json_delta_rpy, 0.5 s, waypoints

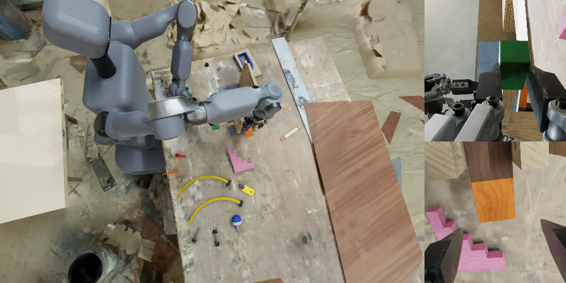R 610 -217 199, 2 -7 -100, 99 16 1, 65. L 428 -178 170, 64 -77 -1, 0 0 -100, 20. Camera 379 -507 1088, 3 26 -96, 100 -8 1

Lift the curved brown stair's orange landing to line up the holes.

{"right": {"position": {"x": -2.8, "y": -4.7, "z": -63.3}, "rotation": {"roll": -0.1, "pitch": 0.7, "yaw": -0.2}, "grip": 0.74}, "left": {"rotation": {"roll": -0.1, "pitch": 0.0, "yaw": 0.0}, "grip": 0.00}}
